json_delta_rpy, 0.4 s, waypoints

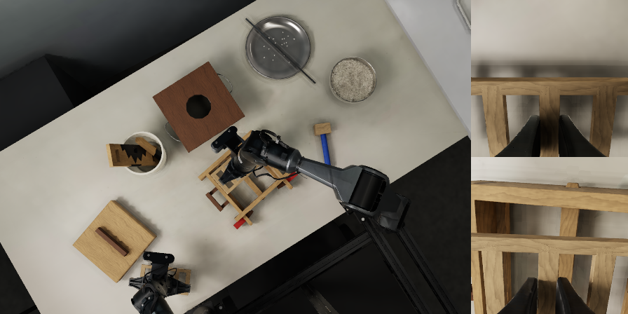R 318 -8 106, -3 22 -98, 19 -96 -22, 12. L 156 334 42, 0 0 -100, -61 -79 1, 11. Camera 247 52 1331, 8 -5 -100, -52 -86 0

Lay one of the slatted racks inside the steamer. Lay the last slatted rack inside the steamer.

{"right": {"position": {"x": 0.4, "y": 4.7, "z": -1.8}, "rotation": {"roll": 0.5, "pitch": 0.1, "yaw": -0.2}, "grip": 0.00}, "left": {"position": {"x": 0.1, "y": 0.1, "z": 0.0}, "grip": 0.04}}
